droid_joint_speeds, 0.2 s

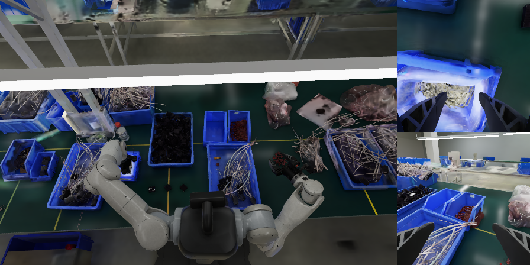R joints -97 -73 149 -119 -1 40 82, 359 -401 275, 88 37 -28, 39 -92 1, 82. L joints 146 45 -95 -73 -49 -4 -48, 422 460 86, 0 0 -100, -99 -11 0, 46. Camera -157 36 1321, 56 -2 -83, -4 -100 -1

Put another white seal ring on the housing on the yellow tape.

[0.00, 0.00, 0.00, 0.00, 0.00, 0.00, 0.00, 0.00, 0.13, 0.02, -0.04, 0.12, -0.05, -0.01, -0.01, 0.44]
